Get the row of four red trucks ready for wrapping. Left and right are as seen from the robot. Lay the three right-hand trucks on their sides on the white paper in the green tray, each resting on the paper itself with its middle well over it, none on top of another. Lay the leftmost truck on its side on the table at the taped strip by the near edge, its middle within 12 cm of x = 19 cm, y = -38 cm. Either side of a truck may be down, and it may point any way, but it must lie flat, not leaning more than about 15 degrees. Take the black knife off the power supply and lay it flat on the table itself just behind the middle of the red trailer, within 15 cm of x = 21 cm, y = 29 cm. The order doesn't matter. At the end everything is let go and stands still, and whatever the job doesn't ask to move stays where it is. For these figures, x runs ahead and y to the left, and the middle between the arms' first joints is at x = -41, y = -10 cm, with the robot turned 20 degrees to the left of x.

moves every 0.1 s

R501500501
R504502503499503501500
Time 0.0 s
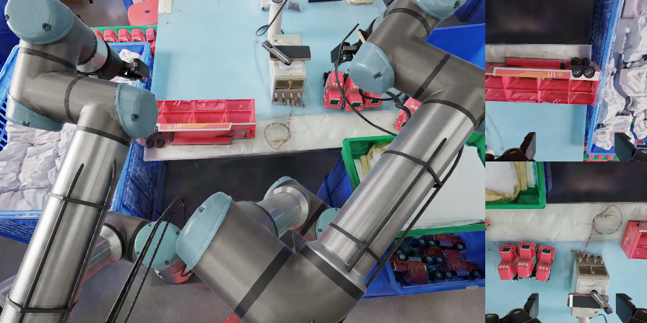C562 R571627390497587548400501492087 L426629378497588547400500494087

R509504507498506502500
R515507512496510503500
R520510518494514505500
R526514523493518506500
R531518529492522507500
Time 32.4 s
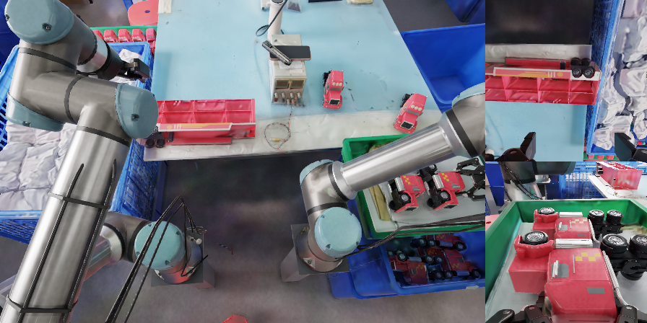C562 R675719343418558498497500600068 L426629378497588547400500494087

R498507500
R499506500
R499506501
R499506501
R499506501
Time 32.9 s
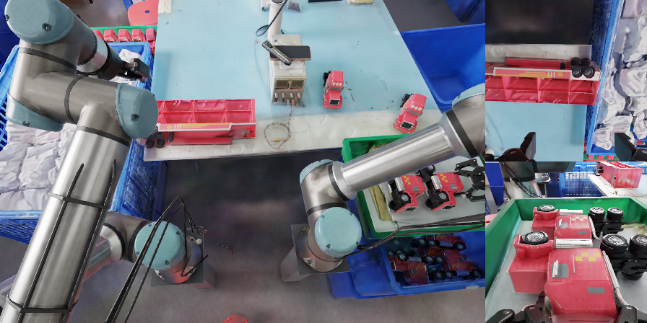C562 R675721343418558498497500600068 L426629378497588547400500494087

R498505500
R498505500
R498505500
R498505500
R499505501
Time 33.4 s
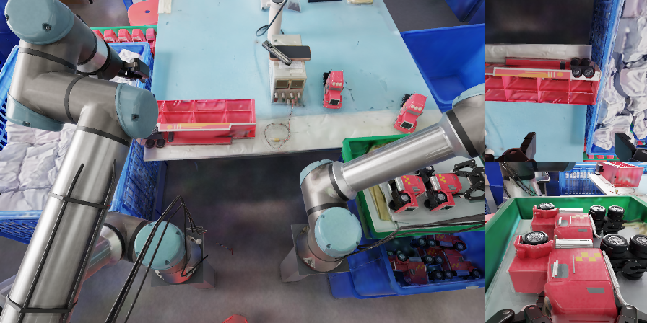C562 R674722343418558498497500600068 L426629378497588547400500494087

R499505501
R499504501
R499504501
R499503501
R499503501
R500502501
R500502501
R500502501
R500502501
hold
R500501500500500500519
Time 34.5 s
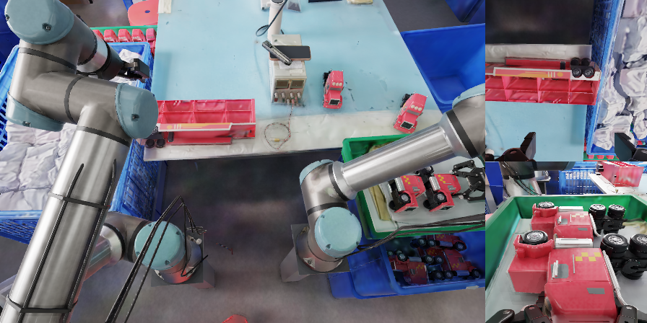C562 R674723343418558498497500600068 L426629378497588547400500494087

R500501500500500500519
R500501500500500500519
R500501501500500500519
R504483501500500500517
R508464502
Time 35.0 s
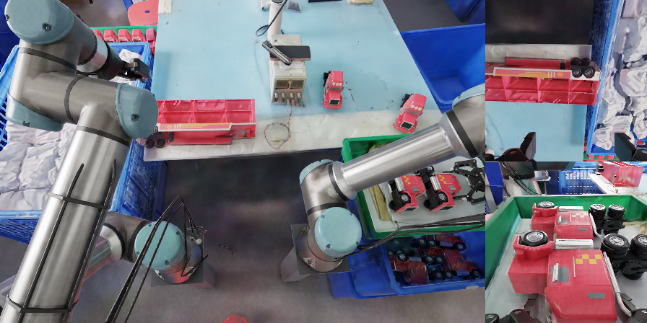C562 R674723343418558498497500600087 L426629378497588547400500494087

R509448509498501493500
R508437515497502487500
R504438523496504479500
R501442528495505474500
R498447531495506471500
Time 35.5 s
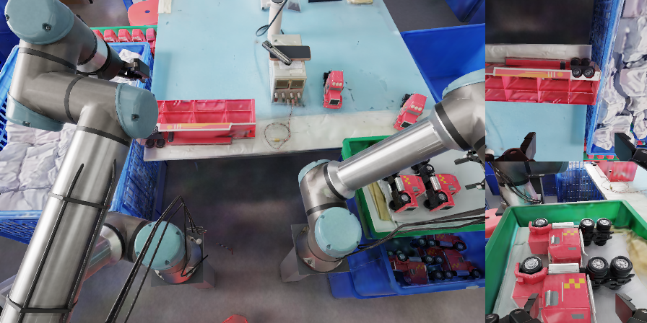C562 R676706348427569498500504600087 L426629378497588547400500494087

R496450532494506470500
R495451533494506469500
R495451534494506469500
R495451534494506469500
R495451534494506469500
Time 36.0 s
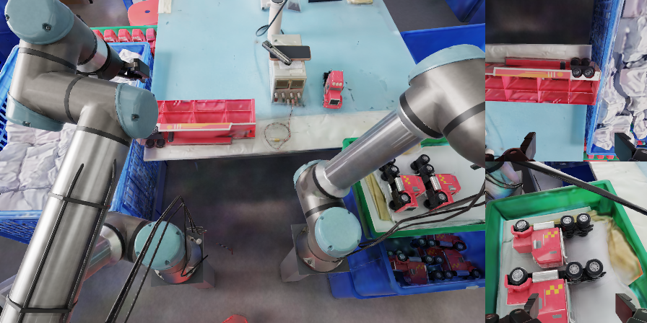C562 R675693356449586496507509599087 L426629378497588547400500494087

R495451533494506468500
R495451533494506468500
R495451533494506468500
R495451533494506468500
R496463526496505476500
